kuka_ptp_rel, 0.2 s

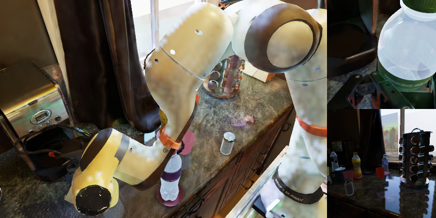R joints 34 30 21 -115 -87 118 -46, 504 412 124, 77 -27 -58, -33 -94 1, 58. Camera -7 548 749, 55 -50 -66, -67 -74 0

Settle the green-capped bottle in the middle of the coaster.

GRIP(17.8)
